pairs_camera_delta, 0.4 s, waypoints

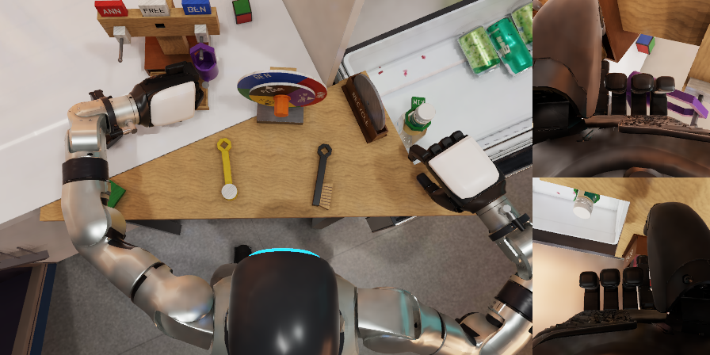R 283 -17 817, -57 -1 82, -48 -80 -35, 31, tips -64 77 186, -70 126 191, -56 85 122, -74 95 116, -93 101 109. L -176 -192 880, 10 -50 86, -98 -20 0, 34, tips -25 -69 196, -26 -124 202, -29 -83 134, -49 -87 131, -70 -93 128. Camera 878, 0 -18 -98

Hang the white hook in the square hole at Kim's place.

R: position x=+0 y=+0 z=+0 grip=+5 thumb thumb_x=+0 thumb_y=+0 thumb_z=+0 index index_x=+0 index_y=+0 index_z=+0 | L: position x=-4 y=+0 z=+16 rotation rx=-0.3 ry=-1.0 rz=+0.2 grip=+8 thumb thumb_x=+0 thumb_y=+0 thumb_z=+0
